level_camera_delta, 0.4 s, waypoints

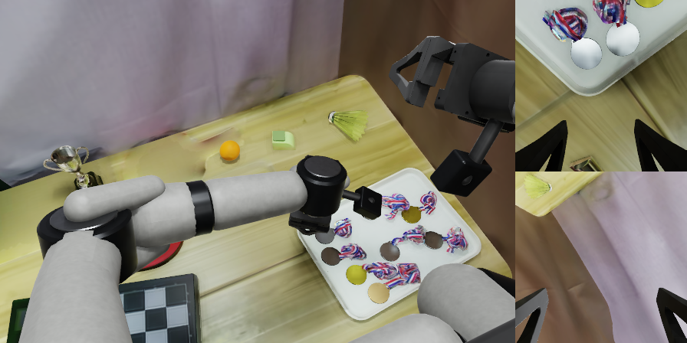R 198 376 367, -34 61 71, -90 -43 -6, 89. L 94 722 369, 0 100 2, -21 2 -98, 56. Camera 825, 0 84 54, 100 0 0

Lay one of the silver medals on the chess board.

L575541527499525500501
